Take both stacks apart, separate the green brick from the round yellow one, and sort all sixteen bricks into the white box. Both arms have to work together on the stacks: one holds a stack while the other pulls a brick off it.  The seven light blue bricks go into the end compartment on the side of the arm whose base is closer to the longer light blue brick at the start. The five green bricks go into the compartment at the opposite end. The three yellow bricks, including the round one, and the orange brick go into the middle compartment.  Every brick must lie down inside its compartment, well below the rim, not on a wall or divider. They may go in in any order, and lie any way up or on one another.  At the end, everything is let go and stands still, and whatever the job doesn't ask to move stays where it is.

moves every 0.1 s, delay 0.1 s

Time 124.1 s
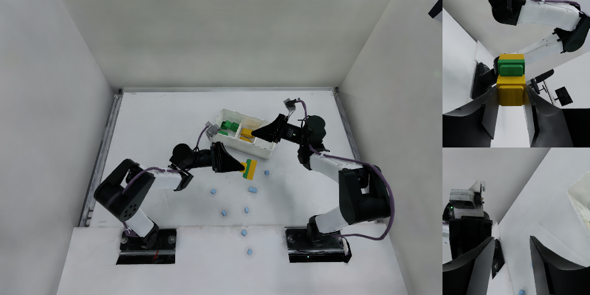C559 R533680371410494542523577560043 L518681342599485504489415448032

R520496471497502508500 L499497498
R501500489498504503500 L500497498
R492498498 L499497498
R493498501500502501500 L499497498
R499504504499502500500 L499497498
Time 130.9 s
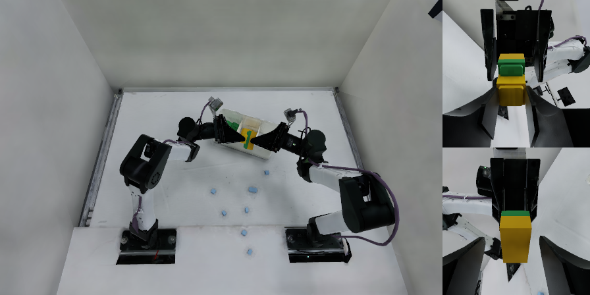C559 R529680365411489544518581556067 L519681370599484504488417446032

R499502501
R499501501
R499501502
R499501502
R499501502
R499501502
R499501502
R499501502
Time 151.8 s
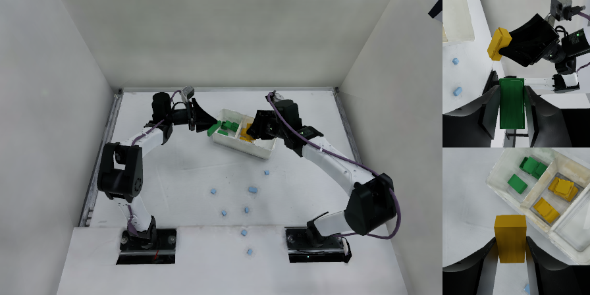C559 R530688382450556566587532538031 L494679385598509519512403481031

R511520497484447457490 L500505503
R509519498483444462490 L500506503
R502522506488442470490 L500506503
R497524513492442477490 L500505502
R494537512494450486490 L500506502
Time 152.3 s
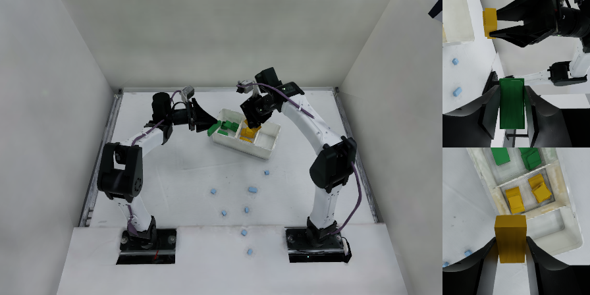C559 R531691393458584533559498580031 L494679385598509520512403481031

R492547510494458491490 L500506502
R494554504490476494490 L500506502
R492550505489491495490 L500506502
R487548509494499498490 L500506502
R484548510499503500490 L500505502
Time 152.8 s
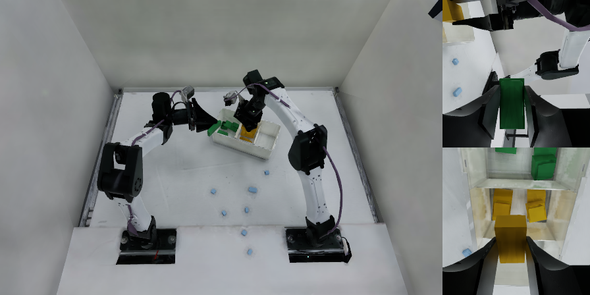C559 R529709400462592512527499596031 L494679385598509520512403481031

R488536504500503501490 L500504502
R492526499500503501490 L500502501
R492509496500502501490
R494502494499501501490
R493501497
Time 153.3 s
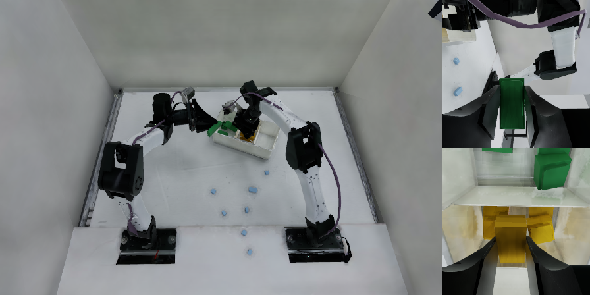C559 R529722401465593510530501596031 L494681385598509520513402482031

R491505500
R491505500
R492504499
R493505497
R493505496
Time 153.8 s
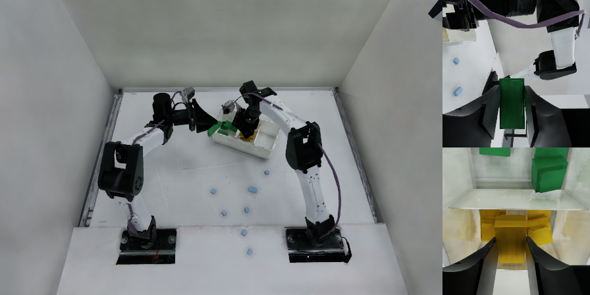C559 R529722401464593511530500596031 L494681385598509520513402483031

R493505496
R493505496
R493505495
R493505495
R493505495
R494505495
R493505495
R494505496
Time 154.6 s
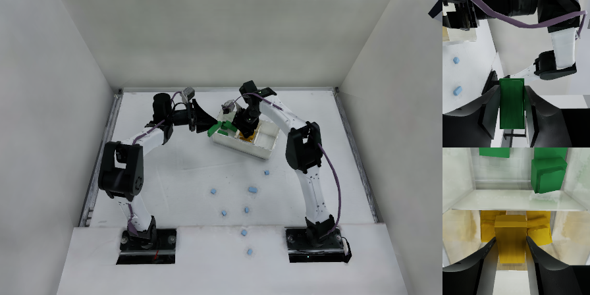C559 R528722402464593511530500596031 L494681385598509520513402483031

R495505496
R496505497
R496505497
R496505497
R496505497
R496505497
R496505497
R496504497
R497501498
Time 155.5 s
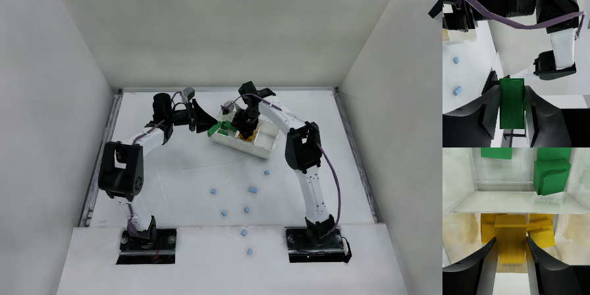C559 R528723401465593510530501595031 L494681385598509520513402483031

R497499498
R498499499
R498499499
R498499499
R498499499
R498499499
R498499499
R498499499
R498499499
R498499499
R499500496499500501514 L486502506501496506490
R501500493497500500513 L471504513502491511490
R504486488495500498513 L451517522499485522490
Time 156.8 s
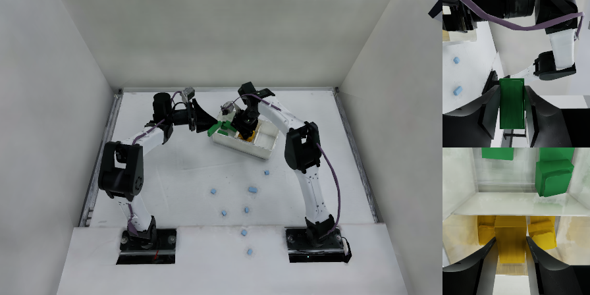C559 R527724401465593510530501595037 L493681386597511520514402484031

R507473482494499497500 L434529528497479530490
R512453479498494496500 L424533536498476541490
R516442477503489495500 L420536539498477549490
R530449458503483489500 L442533544500480552490
R542452443505477484500 L463536547501482551490
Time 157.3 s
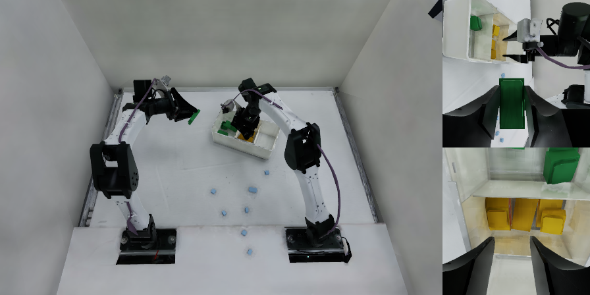C559 R529716397467594505527504596043 L469683403577543547552415490031

R547461435508473480500 L488543532499485555490
R546473436510471479500 L506542520498486560490
R538496447512472481500 L520536502498491566490
R531515456512474483500 L523529491499494570490
R523534470510478487500 L537525490502499564490
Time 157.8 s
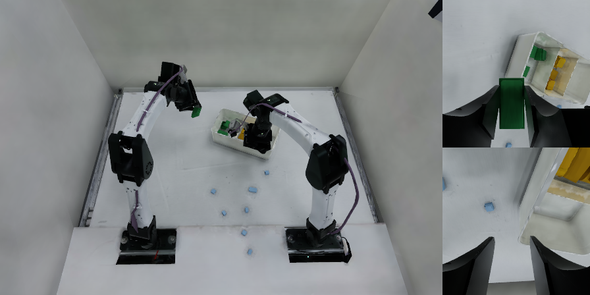C559 R542707372484599502498498600043 L474691415530576557593464498031

R515544481508482490500 L548524493505502557490
R511545490503489492500 L553535503507501534490
R510543493499494493500 L552545511508499514490
R507526499500499496500 L527549510505498503490
R506517500500502497500 L508541518506496497490
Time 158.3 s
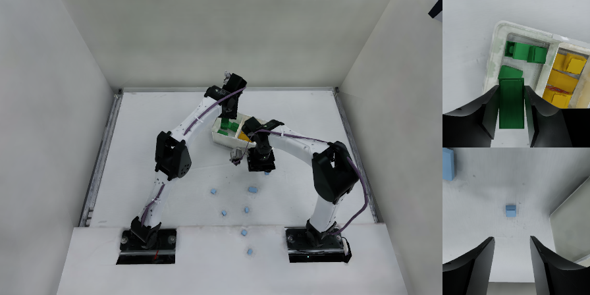C559 R547722361494600499483499598043 L504704413500580560599510487031

R506507500501502497500 L499531515506496497490
R506502500501502498500 L498520511506497496490
R507502499501501497500 L497519507504498497490
R508502498501501497500 L494525503502498499490
R508502499501501497500 L493514502
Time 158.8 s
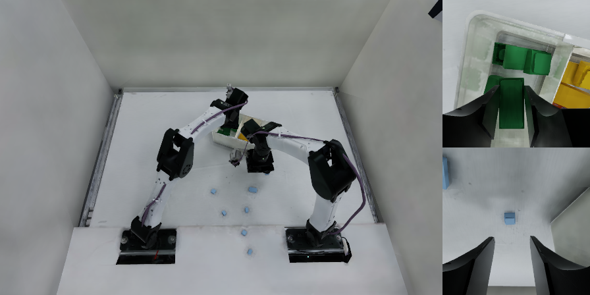C559 R546725361494600500484499599043 L505721413498581559599511488031

R508502498500501496500 L494505503502498499490
R508502497500501496500 L495495505503498499490
R509502497500500496500 L496491506503498498490
R509502497500500496500 L495492506503498498490
R508502497500500496500 L496492506503498498490
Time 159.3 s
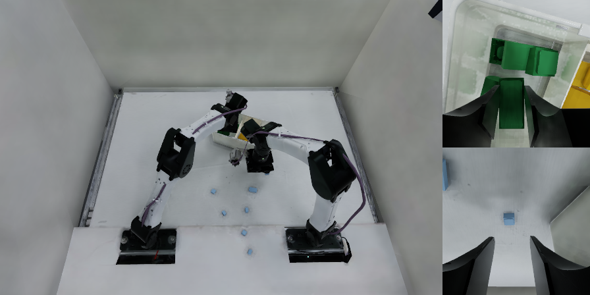C559 R546725362493600500484499599043 L505726413498581558599512487031

R508502497500500496500 L496492505503498498490
R508502497500500496500 L495492505503498499490
R508502497500500497500 L495492505502498499490
R508502497500500497500 L495492505502498499490
R508502497500500497500 L495492505502498499490
R507501498 L495492505502498499490
R507501498 L495492505502498499490
